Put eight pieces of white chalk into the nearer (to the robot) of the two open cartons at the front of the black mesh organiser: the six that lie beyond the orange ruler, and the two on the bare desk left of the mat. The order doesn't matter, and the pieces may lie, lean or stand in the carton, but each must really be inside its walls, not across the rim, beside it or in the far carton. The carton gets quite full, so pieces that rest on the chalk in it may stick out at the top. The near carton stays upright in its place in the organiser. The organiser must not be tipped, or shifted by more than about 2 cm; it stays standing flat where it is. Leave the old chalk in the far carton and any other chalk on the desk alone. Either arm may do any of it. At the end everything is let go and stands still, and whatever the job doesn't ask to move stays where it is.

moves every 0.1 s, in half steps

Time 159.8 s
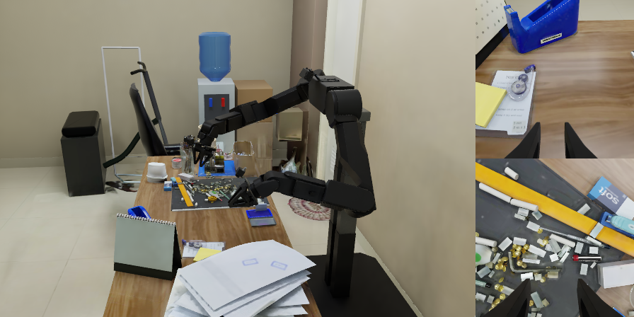C520 R452676709467591475432496573039e515623783 L492671602414550495494499600020e608659585

R480522427498520498500
R476520429498524498500
R475518431498522498500
R476514427496520500500
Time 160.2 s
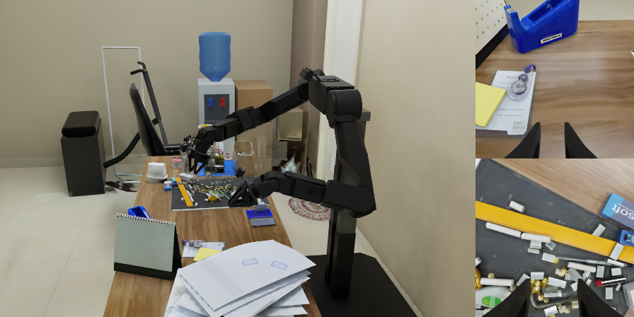C520 R448679697465592480445498584039e510628768 L492671602414550495494499600020e608659585

R469512432498524500500
R471510434498524500500
R469510430498522502500
R467516432498522502500
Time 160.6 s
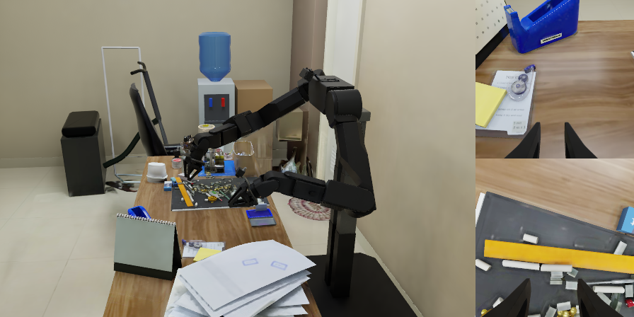C520 R442682685463591484461500592039e508629752 L492671602414550495494499600020e608659585

R470518440500522500500
R480512462500514500500
R486518478
R487526489
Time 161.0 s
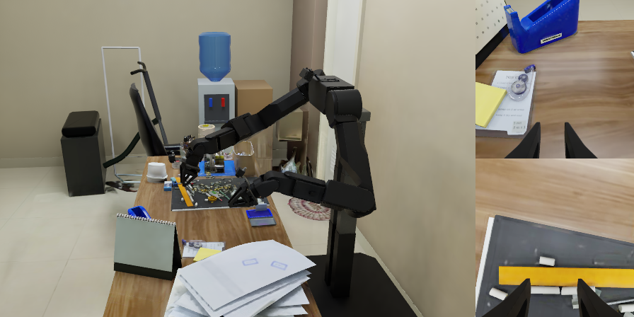C520 R438686678461591487469500595039e507629740 L492671602414550495494499600020e608659585

R493530489502504500500
R500524478
R505520474
R502520484
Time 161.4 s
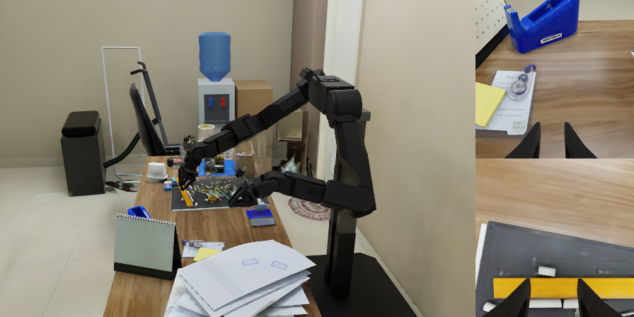C520 R437689676460591488470499595039e507629736 L492671602414550495494499600020e608659585

R501520488
R504520486500502498500
R506518483
R506516481
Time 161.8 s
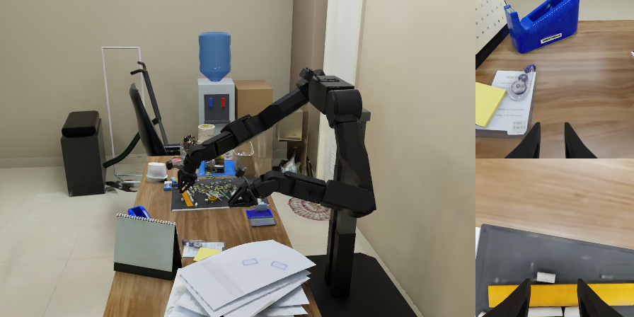C520 R436692676460591490471498596039e508629734 L492671602414550495494499600020e608659585

R506510485
R505508489
R507504487
R508502485
